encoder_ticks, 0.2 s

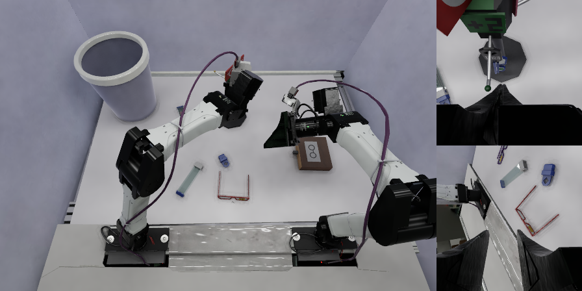R joints 8 79 60 -38 -60 7, 253 -118 211, 15 89 -43, 42 -45 -79, 35. L joints -46 115 102 -27 -33 -23, 429 -21 206, 84 -8 -54, -11 -99 -2, 0. Camera -112 42 851, 49 0 -87, -1 -100 0
2136,2947,2732,1615,1363,2132,35,1521,3360,3212,1736,1671,1784,0

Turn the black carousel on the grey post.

2136,2947,2732,1615,1363,2132,36,1534,3373,3213,1774,1696,1805,0
